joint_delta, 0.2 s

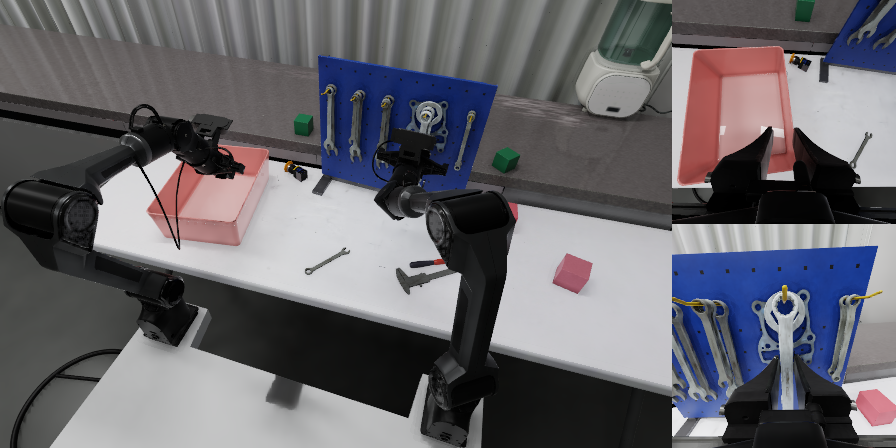R joints 35 106 -61 53 -53 -35, 483 -126 249, 100 -8 -2, -8 -100 0, 16. L joints 0 68 -49 -1 41 -3, 300 298 202, 57 0 -82, 1 -100 0, 26. Camera -303 -180 765, 66 22 -72, 32 -95 0

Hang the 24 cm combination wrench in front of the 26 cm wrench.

R498506491499494501484 L500500500500500500501
